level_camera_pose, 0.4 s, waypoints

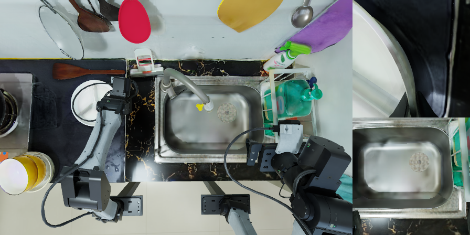R 268 556 -23, -2 88 47, 100 2 1, 98. L -233 830 131, -32 92 22, 94 33 2, 7. Camera 873, 2 100 8, 100 -2 0
R567639244498588547600502501098 L442708283468592522594533502007

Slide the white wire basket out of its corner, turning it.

L441711282469593519595532500042
